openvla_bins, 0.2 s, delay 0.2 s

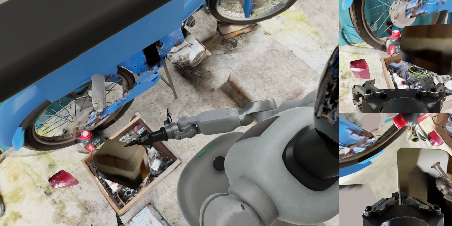R -193 150 983, -93 29 -24, 12 83 55, 3. L -259 419 871, -35 -45 83, 91 -38 17, 97. Camera 1281, 0 -40 -92

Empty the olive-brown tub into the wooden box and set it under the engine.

128 128 128 128 128 128 0 128 128 128 128 128 128 255
